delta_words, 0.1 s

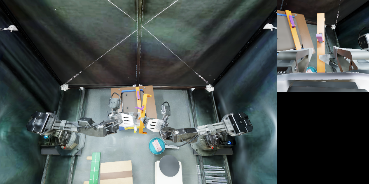R 44 896 280, -64 53 56, -68 -73 -8, 6. L -1 837 289, 63 54 56, 75 -62 -24, 42. Camera 1238, 2 90 45, 100 -2 0

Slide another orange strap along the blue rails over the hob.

R left 5 up 16 near 2 tipaway 1 ccw 1 tipleft 2 close 6 L up 4 away 6 tipaway 1 ccw 1 tipright 1 open 1
